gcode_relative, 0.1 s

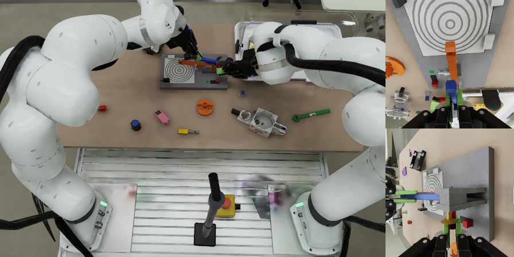R 476 -70 78, 26 72 -64, -1 -66 -75, 12. L 523 20 110, -1 -46 -89, 100 0 -1, 12. Camera -208 25 1051, 42 1 -91, 2 -100 0

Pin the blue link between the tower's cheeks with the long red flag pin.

T1 G91 G1 X-0.4 Y0.3 Z-0.1 A0.0 B0.0 C0.0 S0.0
T2 G91 G1 X-0.4 Y-0.2 Z0.2 A0.0 B0.0 C0.0 S0.0
